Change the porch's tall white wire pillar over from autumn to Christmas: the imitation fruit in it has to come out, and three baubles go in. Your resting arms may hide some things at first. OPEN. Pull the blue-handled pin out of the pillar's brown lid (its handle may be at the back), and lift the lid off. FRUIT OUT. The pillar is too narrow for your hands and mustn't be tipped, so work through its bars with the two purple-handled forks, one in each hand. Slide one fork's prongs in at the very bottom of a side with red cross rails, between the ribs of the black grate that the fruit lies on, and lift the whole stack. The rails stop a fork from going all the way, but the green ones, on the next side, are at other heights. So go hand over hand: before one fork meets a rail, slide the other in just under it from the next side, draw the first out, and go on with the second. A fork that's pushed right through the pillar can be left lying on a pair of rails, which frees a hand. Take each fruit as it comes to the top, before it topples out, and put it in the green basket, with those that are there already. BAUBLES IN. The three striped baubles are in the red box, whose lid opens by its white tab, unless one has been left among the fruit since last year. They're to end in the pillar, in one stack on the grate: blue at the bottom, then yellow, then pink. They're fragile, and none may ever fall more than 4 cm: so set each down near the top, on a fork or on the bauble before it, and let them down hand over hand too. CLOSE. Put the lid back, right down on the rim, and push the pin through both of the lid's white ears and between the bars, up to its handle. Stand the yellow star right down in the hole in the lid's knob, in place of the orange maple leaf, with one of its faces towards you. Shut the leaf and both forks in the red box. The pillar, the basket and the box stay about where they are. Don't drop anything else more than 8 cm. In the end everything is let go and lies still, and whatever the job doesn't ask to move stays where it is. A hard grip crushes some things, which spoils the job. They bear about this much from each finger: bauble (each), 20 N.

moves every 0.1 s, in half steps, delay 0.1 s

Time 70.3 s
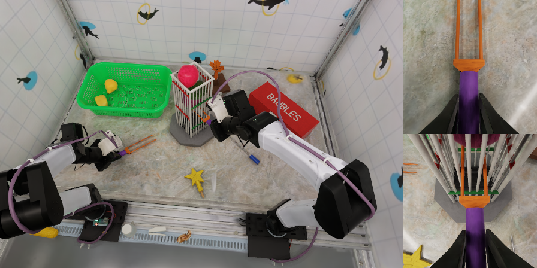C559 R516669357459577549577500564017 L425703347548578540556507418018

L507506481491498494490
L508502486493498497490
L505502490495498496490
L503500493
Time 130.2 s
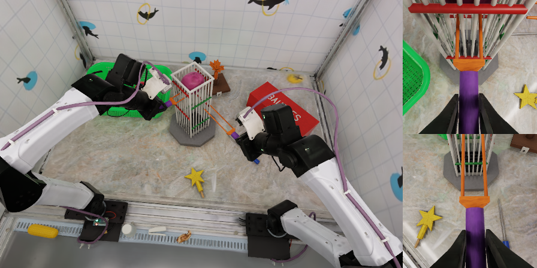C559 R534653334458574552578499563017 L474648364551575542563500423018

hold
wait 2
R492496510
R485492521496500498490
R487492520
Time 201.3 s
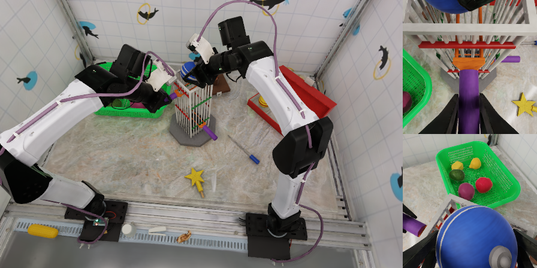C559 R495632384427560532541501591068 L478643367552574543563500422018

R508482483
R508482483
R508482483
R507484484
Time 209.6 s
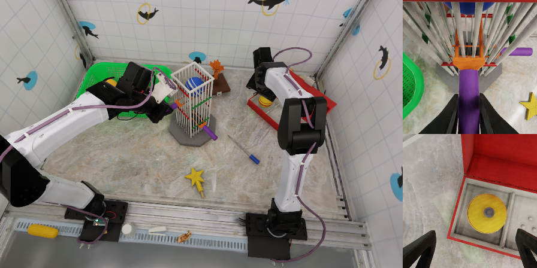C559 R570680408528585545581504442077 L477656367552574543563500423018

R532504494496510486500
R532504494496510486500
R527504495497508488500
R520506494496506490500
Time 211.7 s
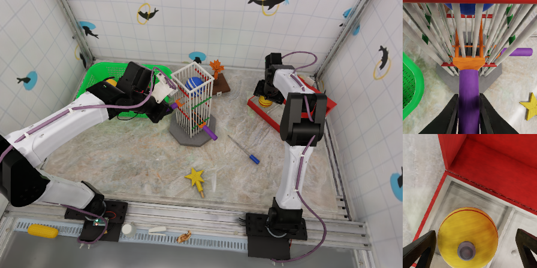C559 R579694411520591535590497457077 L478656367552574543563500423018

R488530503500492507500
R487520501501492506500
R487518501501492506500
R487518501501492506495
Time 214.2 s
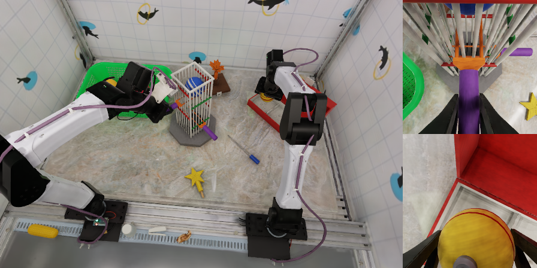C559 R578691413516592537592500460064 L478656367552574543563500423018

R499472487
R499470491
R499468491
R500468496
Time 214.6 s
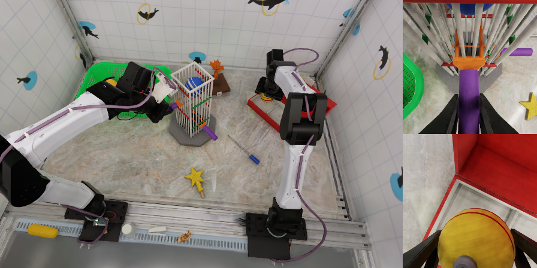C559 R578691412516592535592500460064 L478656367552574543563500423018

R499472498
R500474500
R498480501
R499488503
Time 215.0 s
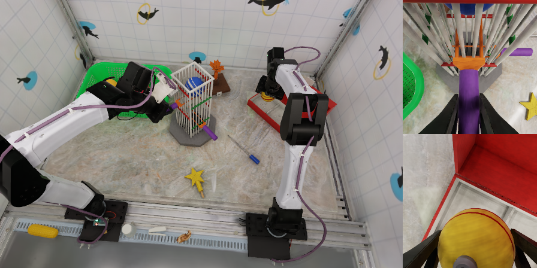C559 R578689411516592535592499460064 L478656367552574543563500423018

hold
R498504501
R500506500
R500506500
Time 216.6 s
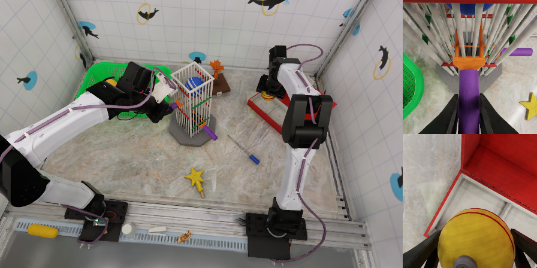C559 R577684409513592537594501466064 L478656367552574543563500423018

R458462489510478501500
R459464491508478502500
R460466489508480502500
R461466487508480502500
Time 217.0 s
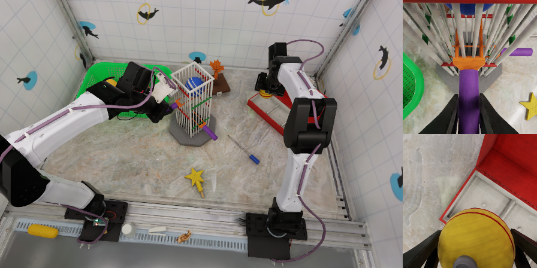C559 R572677407509591541597502475064 L478656367552574543563500423018

R459466483508478502500
R459464483508478502500
R455458481507474503500
R452454476508472505500
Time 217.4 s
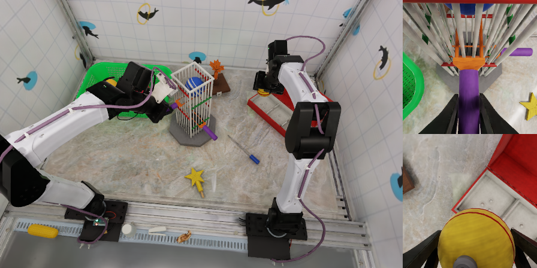C559 R568671404504589545599504483064 L478656367552574543563500423018

R440442464508466505500
R431434451506460506500
R422418443506454506500
R417410436506450506500
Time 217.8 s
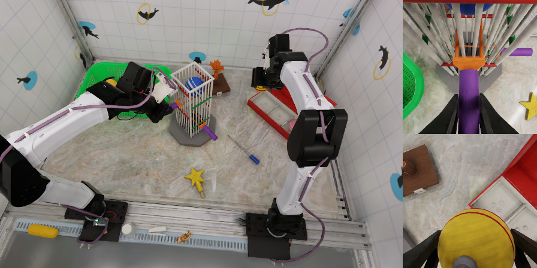C559 R561661400495586551600506499064 L478656367552574543563500423018

R415404435509448506500
R414394438511446507500
R413386441514446508500
R412386439514446508500
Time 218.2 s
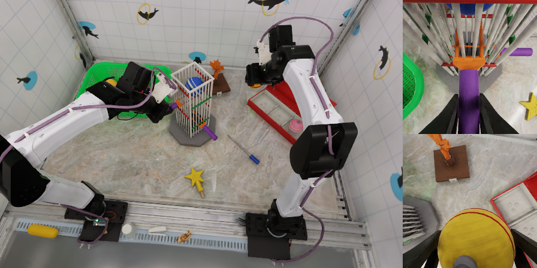C559 R551646392481583552597508523064 L478656367552574543563500423018

R411392438514448508500
R410398436513448509500
R408406440513448509500
R406410444514446508500
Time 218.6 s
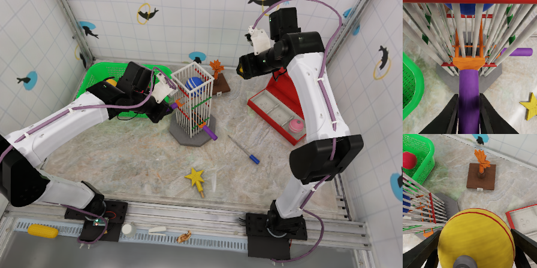C559 R541630386468578554590507543064 L478656367552574543563500423018

R399426452516446507500
R394442463516448507500
R393478480513452506500
R400502494508458505500
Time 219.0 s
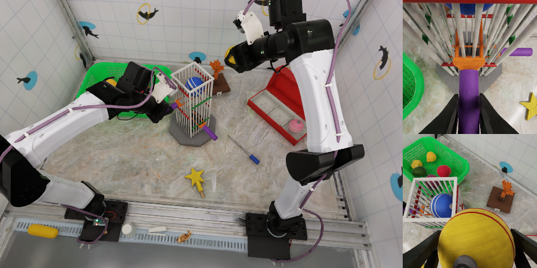C559 R526610377450568554574501567064 L478656367552574543563500423018

R412512503508466505500
R433512514508476505500
R446514515506482506500
R453522515502486503500
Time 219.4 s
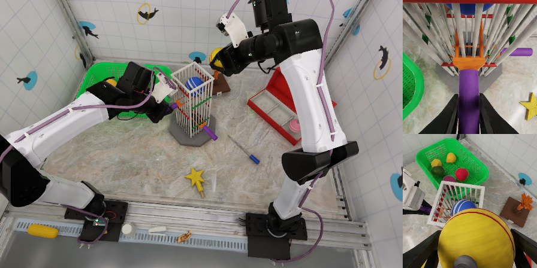C559 R516610374442566548564499577064 L478656367552574543563500423018

R454528513499486503500
R455526512502486503500
R458526512500488504500
R462522512500490504500
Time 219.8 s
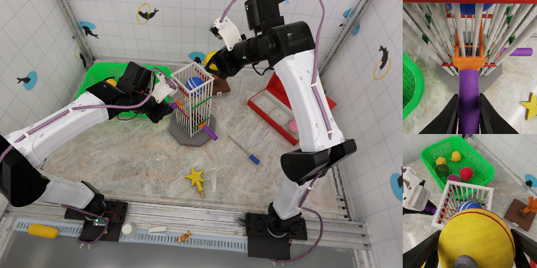C559 R512613374441567545561500580064 L478656367552574543563500423018

R463510509503490505500
R463510509503490505500
R465514508503490505500
R469512510503492505500
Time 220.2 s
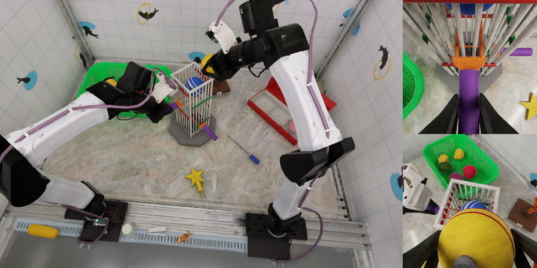C559 R510615373440568543559501581064 L478656367552574543563500423018

R473508510503492505500
R476498510506494506500
R478496509506494506500
R478498509506494506500
R478498509506494506500
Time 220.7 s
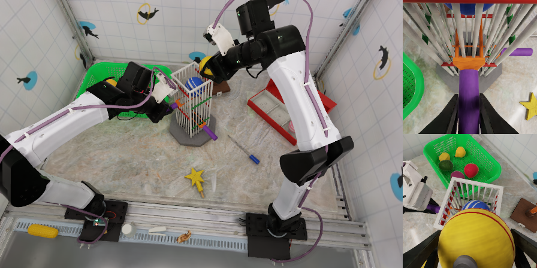C559 R509617374440569542558501581064 L478656367552574543563500423018

R481498507503494505500
R487498506503496505500
R493498504
R496502505
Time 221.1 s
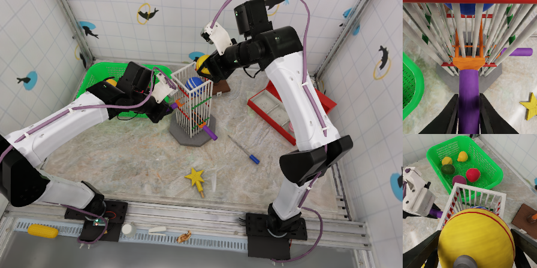C559 R507616374438566542556501583064 L478656367552574543563500423018

hold
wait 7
R483506518499504498500
R461510536
R445512551503504501500
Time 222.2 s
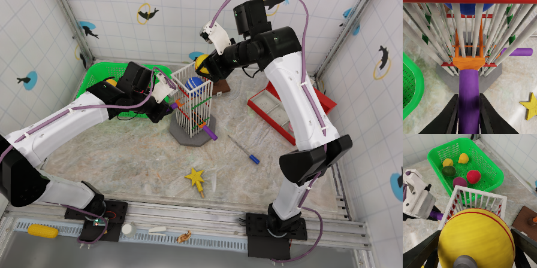C559 R506616375437565542556501583064 L478656367552574543563500423018

R445518556506506501500
R468512544506510501500
R482510535508510502500
R492516529508508502500
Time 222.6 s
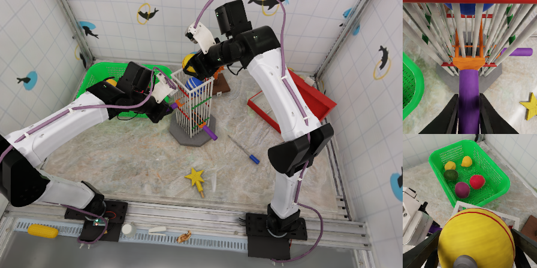C559 R496620380435565540553501585064 L478656367552574543563500423018

R496520524506508501500
R503516512504508500500
R507498507508508502500
R508494502508508502500
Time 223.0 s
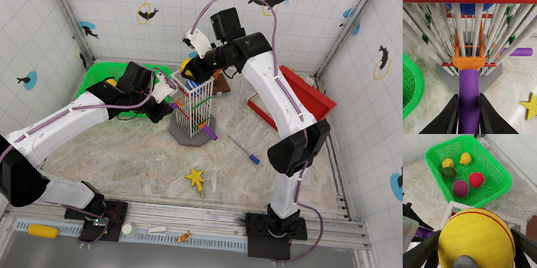C559 R495628383436566539553502585064 L478656367552574543563500423018

R510484501508508502500
R511478498508508502500
R511480498507508500500
R513488494504508500500
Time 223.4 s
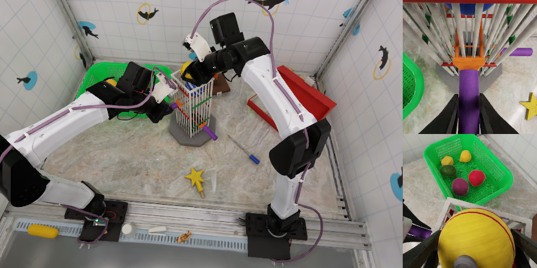C559 R495630383436566539553502585064 L478656367552574543563500423018

R513492494503508498500
R513490494504508500500
R512484497504508500500
R512482497504508500500
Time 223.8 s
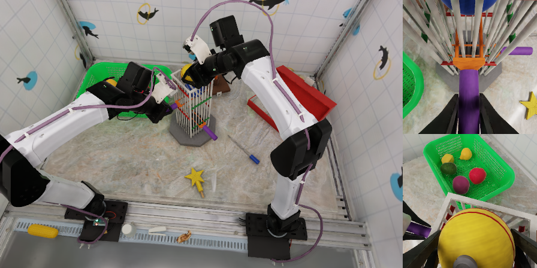C559 R495632382436567538553503585064 L477656367551575542563500423018

R512482497504508500500
R513482499504508500500
R512482497504508500500
R511482498504506500500 L503496501
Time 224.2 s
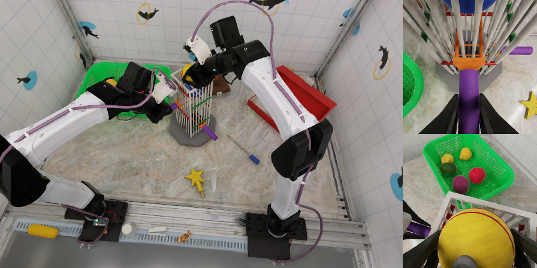C559 R495632382437567539554502584064 L477656367551575542563500423018

R507486500 L503496501
R503494501
hold
hold
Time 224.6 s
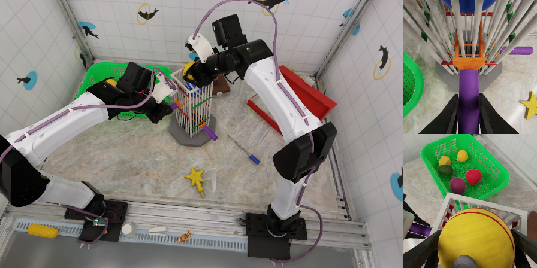C559 R497629382438566542556501583064 L477656367551575542563500423018

hold
hold
hold
R498500501500500500513
R498500501500500500513
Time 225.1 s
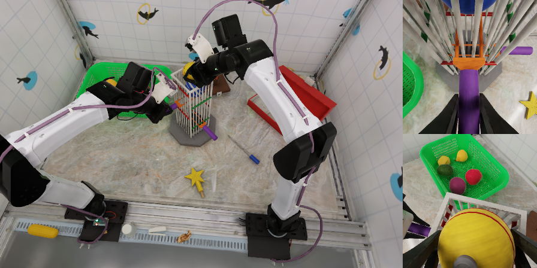C559 R497629382438566542556501583066 L477656367551575542563500423018

R498500501500500500508
hold
hold
hold
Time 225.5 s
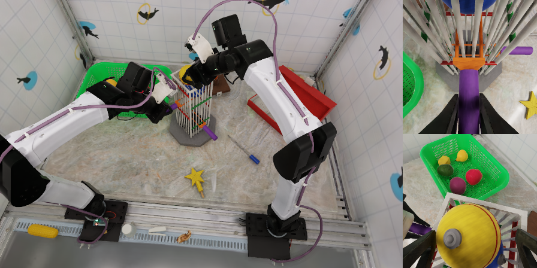C559 R497629381438566542556501583076 L477656367551575542563500423018

hold
hold
hold
hold
R512488485493500497500
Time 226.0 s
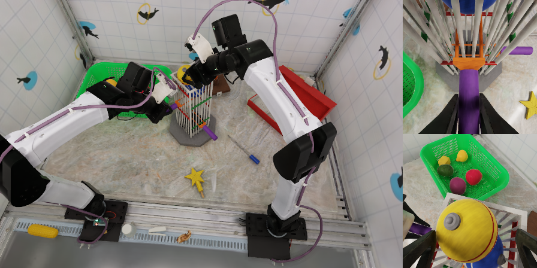C559 R497629382438566542556500583076 L477656367551575542563500423018

R524478471487498494500
R533466470488502496500
R537474472487504494500
R541496474482510495500 L504506507504500495490
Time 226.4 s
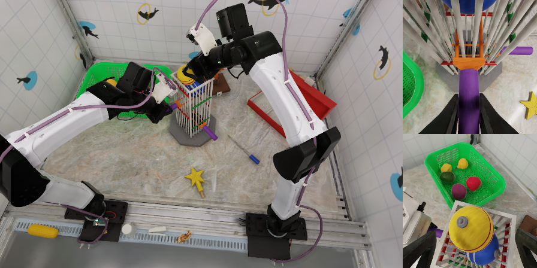C559 R498619379437564544556499583076 L477656367551575542563500423018

R546500479482514495500 L507516512507500493490
R552504474481520496500 L506530510506500494490
R559496470483524496500 L501550502
R576486459485530498500 L498558497
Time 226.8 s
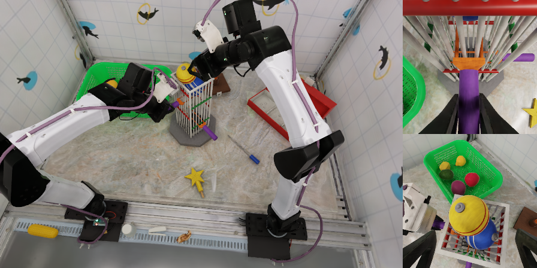C559 R502617377440566544561502579076 L479656369554571545563502423018

R591476453487536499500 L494562494
R576486459487530499500 L494550494
R581506463486532497500 L491554489495500503490
R586528472483536496500 L489560486492500505490
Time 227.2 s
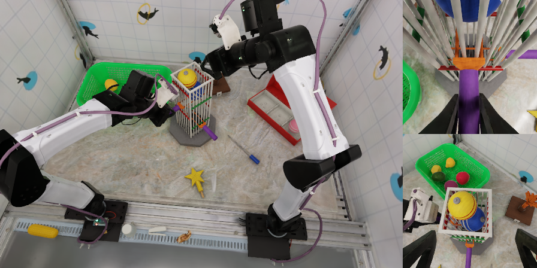C559 R511610372444565552571504571076 L479662369554571546563502423018

R579538479481534496500 L487562482490500506490
R584536483486536497495 L488550484490500506490
R588536485489538497495 L490540488492500505490
R581540487489534497500 L491534489493500504490
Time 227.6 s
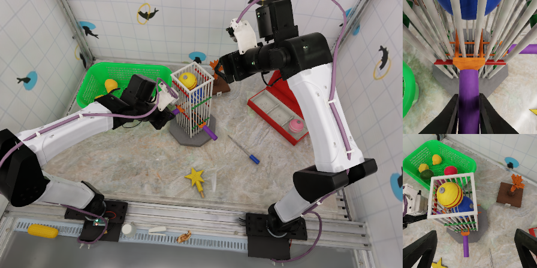C559 R523612368454568557582508557073 L478665368553572545563501423018

R583536497494536499500 L491536489493500504490
R580540504497536499500 L491536489493500504490
R577546506497534499500 L491536489492500505490
R577548510499534498500 L491528489493500504490
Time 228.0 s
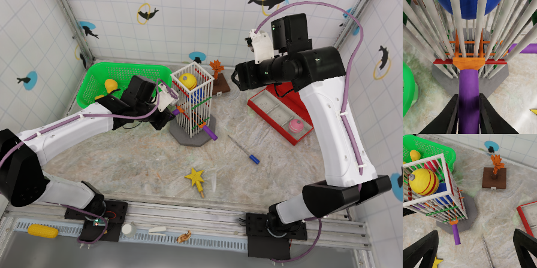C559 R535618365465572560590509542072 L478667368553572545563501423018

R578548515499536498500 L493518493495500503490
R581552516499536498500 L495512496
R579554517501536497500 L496506498
R579558517501536497500 L499502498
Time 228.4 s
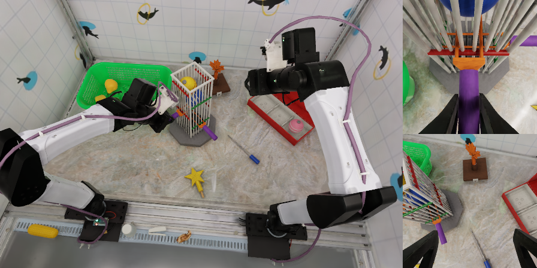C559 R547625366476574563596509525072 L478669367552574543563501423018

R579558517501536497500
R559540515502528496500
R559542515502528496500
R563548515502528496500
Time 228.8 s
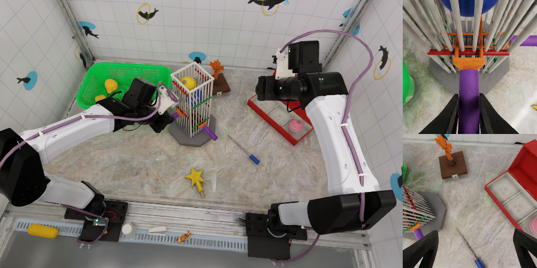C559 R556633367486575564599509511072 L478669367552574543563501423018

R577562513501534497500
R561548511501528497500
R560548512501528497500
R563548515502530496500
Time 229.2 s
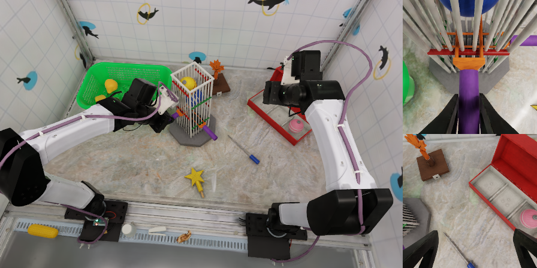C559 R564641369497576565600508496072 L478669367552574543563501423018

R577566513498534497500
R562554508498528497500
R560556512498528497500
R563566515498530497500
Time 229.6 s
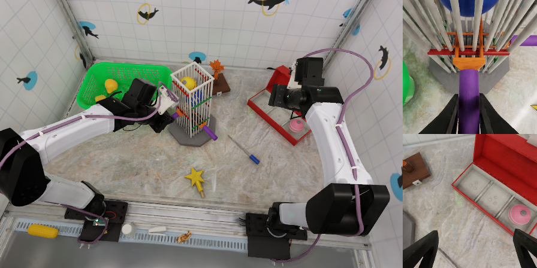C559 R573647370506576564598507482072 L478669367552574543563501423018

R574584513493536497500
R562576508492528498500
R560572509492528498500
R564572507493530497500
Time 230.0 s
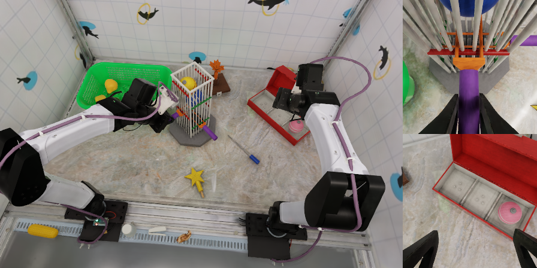C559 R580655372514577562595507470072 L478669367552574543563501423018

R570584506491534496500
R571594500486534497500
R567590498487532499500
R552568496489524497500
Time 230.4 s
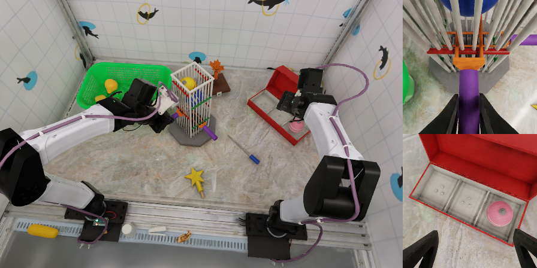C559 R589665374523579556590505456072 L477670367552574543563501423018

R545560493492522498500
R541558493492520498500
R536554489492516498500
R535556488489516497500
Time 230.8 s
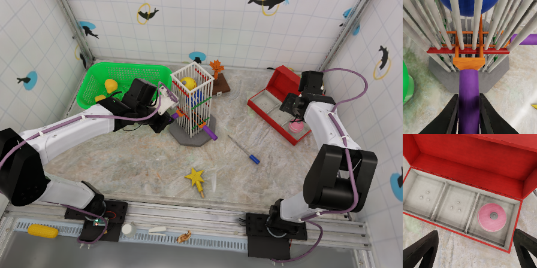C559 R594670375528580553585505448072 L477670367552574543563501423018

R534554486489516497500
R533552489489516497500
R529546486489514497500
R525544484489512497500
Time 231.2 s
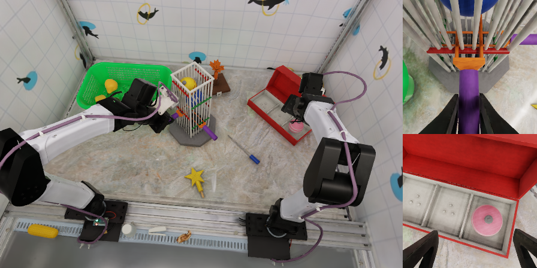C559 R597673376531581550582504443072 L477670367552574543563501423018

R523542483489510497500
R524544485489510497500
R525548484487510499500
R524548482487510499500
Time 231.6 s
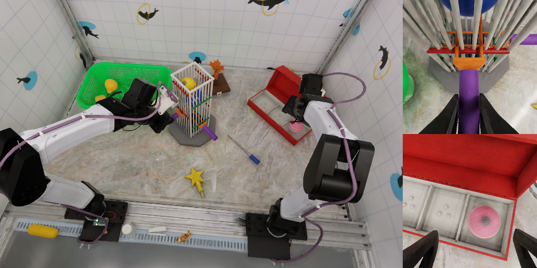C559 R598675376532581548581503441072 L477670367552574543563501423018

R520542483490508499500
R517534482492506498500
R515532483492506498500
R513532483490506499500
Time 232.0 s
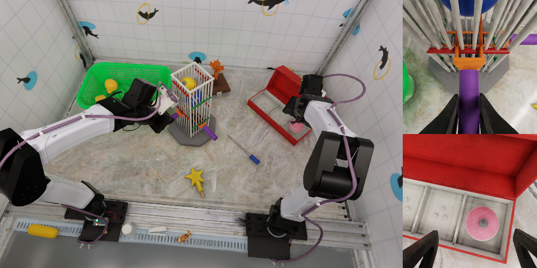C559 R600677376533582547580503440072 L477670367552574543563501423018

R512534481490506499500
R512534481490504499500
R510532482490504499500
R508522486492502498500
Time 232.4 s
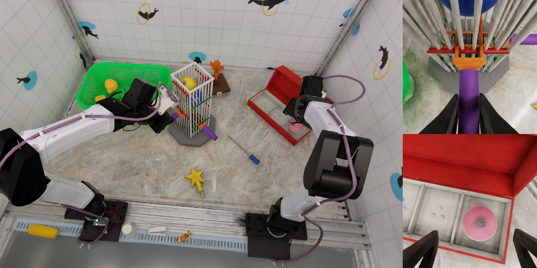C559 R600679375533583545579502439072 L477670367552574543563501423018

R503510493
hold
hold
hold
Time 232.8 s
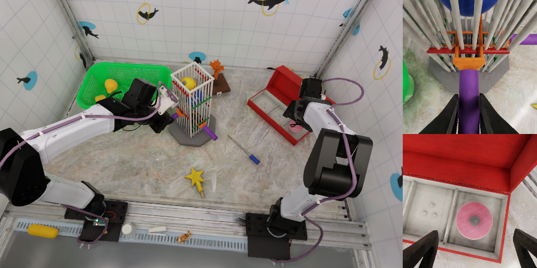C559 R601681374534584543578500438072 L477670367552574543563501423018

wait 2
R511518510495506489500
R524540520489510479500
R520556525488508481500
R511554529493502488500
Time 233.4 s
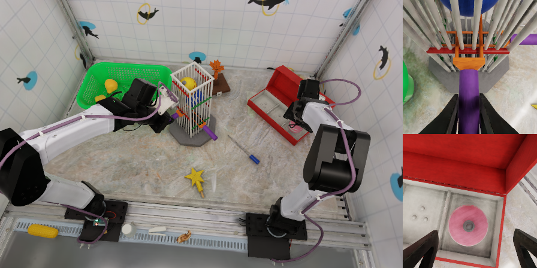C559 R604686374540584538576493436072 L477670367552574543563501423018

R507532531503500493500
R506524529507498496500
R506530520
R505540511499500498500
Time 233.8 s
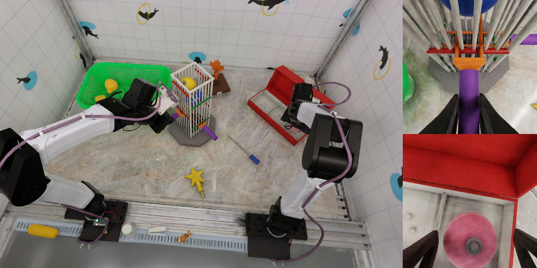C559 R605693377543583536575489435072 L477670367552574543563501423018

R502532503
R500518500496500500500
R499506498
hold
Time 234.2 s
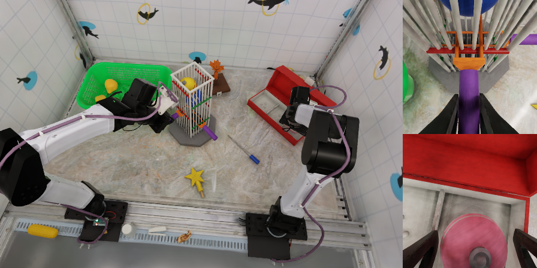C559 R605698377543584535575489435072 L477670367552574543563501423018

R498502501499498498495
R498502501497498499495
R498502501497498499495
R497502499497498499495
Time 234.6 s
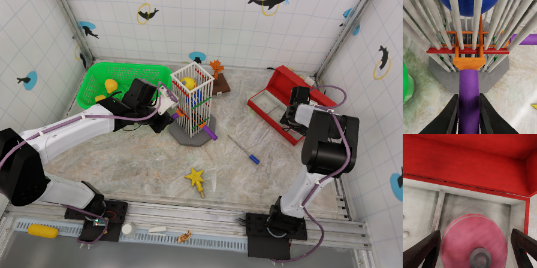C559 R605698378543583535575489435067 L477670367552574543563501423018

R497502499497500499495
R500502500500500500495
R500500500500500500495
hold
